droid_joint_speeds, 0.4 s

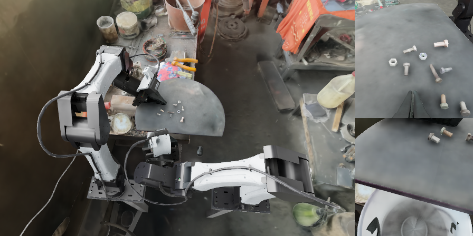R joints 89 82 43 -7 62 44, 154 83 164, 89 31 -34, 32 -95 -1, 66. L joints -1 102 85 -93 61 115, 269 77 219, -19 -87 -45, -97 23 -3, 0. Camera -121 -1 853, 46 3 -89, 8 -100 1

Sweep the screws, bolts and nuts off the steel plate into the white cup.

[0.00, 0.00, 0.01, -0.01, 0.00, 0.00, 0.40, 0.00, -0.01, 0.00, 0.00, 0.00, -0.01, 1.00]
